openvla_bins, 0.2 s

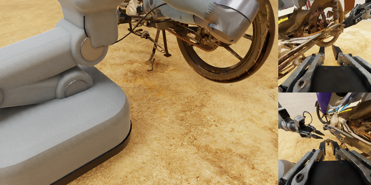R 1 -409 1110, -30 -18 94, 95 -15 27, 18. L -55 -414 1192, 98 20 8, -7 66 -75, 24. Camera 767, 0 -81 -59

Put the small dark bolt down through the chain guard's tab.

130 118 133 136 141 107 30 135 126 129 113 123 129 62
